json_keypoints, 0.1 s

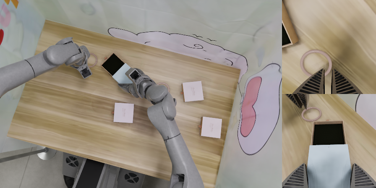R 597 -56 38, 27 50 -82, 87 -50 -2, 94. L 626 176 34, 15 15 -98, -70 71 0, 15. Camera 388 -177 1198, 13 4 -99, 25 -97 0
{"right": {"points": [564.2, -116.2, 136.8, 547.2, -27.2, 39.5, 646.0, -84.3, 37.0]}, "left": {"points": [607.3, 158.6, 150.9, 613.7, 188.4, 33.6, 638.0, 163.7, 33.7]}}

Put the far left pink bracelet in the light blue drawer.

{"right": {"points": [564.5, -116.1, 137.0, 548.5, -27.9, 39.7, 645.0, -83.7, 37.1]}, "left": {"points": [604.7, 158.1, 148.3, 610.9, 188.5, 31.0, 636.0, 163.0, 31.2]}}
